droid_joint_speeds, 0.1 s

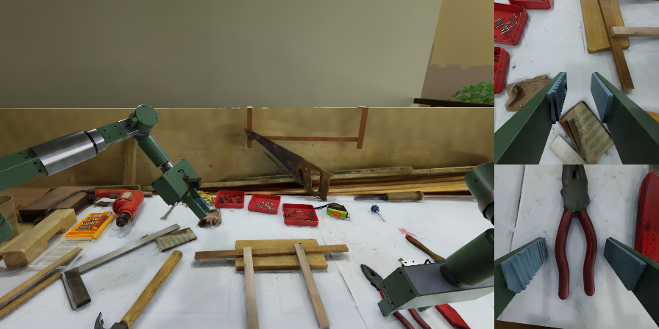R joints 54 63 -47 -121 100 47 73, 470 -305 17, 42 6 -91, 13 -99 0, 70. L joints -16 78 2 -47 -130 84 57, 715 125 88, -6 -57 -82, -100 9 1, 30. Torso joints 398. Base. Camera 125 0 429, 95 0 -32, 0 -100 0

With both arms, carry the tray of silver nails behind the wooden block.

[0.00, -0.01, 0.00, 0.00, -0.01, 0.00, 0.00, 0.20, 0.00, 0.00, 0.00, 0.00, 0.00, 0.00, 0.00, 0.66, 0.000, 0.000, 0.000, 0.00]
